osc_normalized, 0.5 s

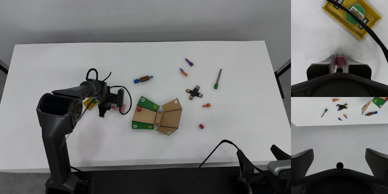R 99 -276 327, 87 15 -47, -13 99 9, 99. L 357 232 19, 2 -1 -100, 99 -14 2, 16. Camera 20 38 954, 38 2 -93, -1 -100 -2

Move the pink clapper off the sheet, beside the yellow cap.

[0.000, 0.000, 0.000, 0.000, 0.000, 0.000, -1.00, -0.001, -0.001, -0.003, 0.002, -0.011, 0.002, 0.37]
